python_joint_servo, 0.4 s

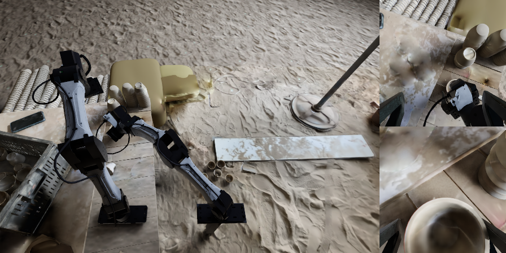R joints 49 156 136 -26 -8 -8, 424 319 522, 34 61 -72, 87 -49 -1, 85. L joints 18 107 126 -75 -7 -11, 418 363 801, 48 28 -83, 50 -87 0, 85. Camera -187 -48 1427, 57 -3 -82, -2 -100 2
right.servo_j([0.860, 2.721, 2.366, -0.455, -0.138, -0.136])
right.gripper.move(0.085)
left.servo_j([0.307, 1.873, 2.201, -1.316, -0.121, -0.184])
left.gripper.move(0.085)

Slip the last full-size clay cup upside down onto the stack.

right.servo_j([0.857, 2.720, 2.371, -0.463, -0.135, -0.132])
right.gripper.move(0.076)
left.gripper.move(0.086)
